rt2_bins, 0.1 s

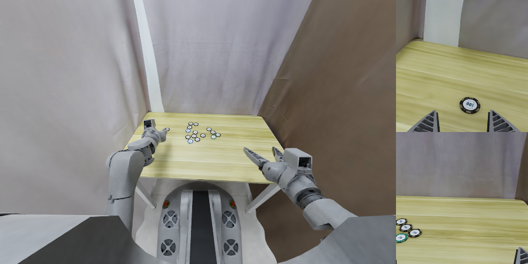R 214 -256 173, 93 1 -36, 1 -100 0, 119. L 426 252 92, 87 11 -48, 17 -98 9, 52. Base. Camera -109 25 571, 74 -1 -68, 0 -100 1

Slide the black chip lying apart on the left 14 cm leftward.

0 128 128 128 128 128 128 2 137 129 123 131 129 129 145 128 128 128
